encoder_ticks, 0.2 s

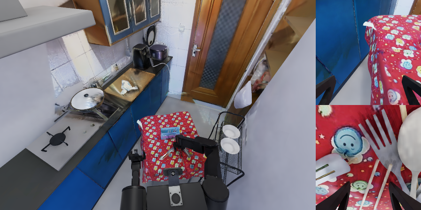R joints -64 22 98 -68 -97 -42 70, 459 -151 16, -24 -2 -97, 7 -100 1, 58. L joints -5 -6 1 104 6 1 -33, 438 241 97, 92 2 -39, 2 -100 0, 99. Camera -116 79 1253, 70 -4 -71, -7 -100 -1
1318,2300,3163,1280,942,1574,2843,58,1995,1980,2059,3235,2115,2060,1676,99

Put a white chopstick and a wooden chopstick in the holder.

1321,2297,3175,1285,928,1576,2833,59,1997,1980,2059,3238,2116,2060,1670,99
